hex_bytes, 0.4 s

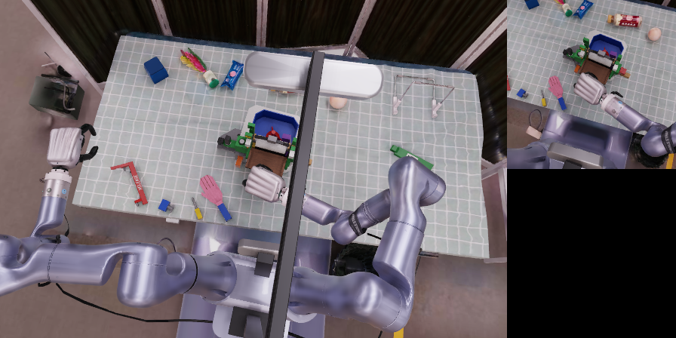R 20 1029 263, -11 99 10, -97 -12 22, 30, tips -28 94 112, -47 118 137, -41 79 80, -55 82 68, -71 77 58. L -445 929 359, 48 77 42, -2 -47 88, 28, tips 10 100 122, 30 119 148, 33 77 94, 46 80 80, 63 78 73. Camera 1177, 0 96 28, 100 0 0

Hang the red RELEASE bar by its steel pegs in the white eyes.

88460F7A57E480A82CA478008008008008008008008008008008008008008008009A2663996872811609C20800800800800800800800800800800800800800800800
